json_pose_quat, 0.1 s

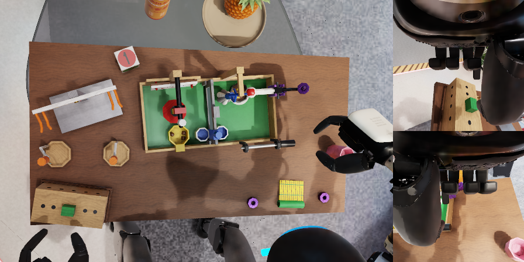R 264 -223 315, -14 34 -93, -99 -9 11, 38, tips -30 -70 206, -29 -125 216, -11 -72 124, 12 -75 124, 33 -86 130. L 68 334 306, 70 -11 -71, 15 99 0, 47, tips 3 71 202, 4 135 209, 10 76 122, 32 81 120, 54 87 122. Camera 314 189 1016, -4 -18 -98, 3 -98 18
{"right": {"position": [0.264, -0.223, 0.315], "rotation": [0.080, -0.717, 0.671, 0.171], "gripper": 0.038, "thumb": [-0.030, -0.070, 0.206], "index": [-0.029, -0.125, 0.216], "middle": [-0.011, -0.072, 0.124], "ring": [0.012, -0.075, 0.124], "little": [0.033, -0.086, 0.130]}, "left": {"position": [0.068, 0.334, 0.306], "rotation": [0.382, 0.067, 0.921, -0.029], "gripper": 0.047, "thumb": [0.003, 0.071, 0.202], "index": [0.004, 0.135, 0.209], "middle": [0.010, 0.076, 0.122], "ring": [0.032, 0.081, 0.120], "little": [0.054, 0.087, 0.122]}}

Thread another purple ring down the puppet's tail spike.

{"right": {"position": [0.231, -0.213, 0.305], "rotation": [0.080, -0.748, 0.639, 0.159], "gripper": 0.055, "thumb": [-0.030, -0.067, 0.207], "index": [-0.029, -0.129, 0.217]}, "left": {"rotation": [0.382, 0.068, 0.921, -0.029], "gripper": 0.052, "thumb": [0.003, 0.072, 0.201]}}
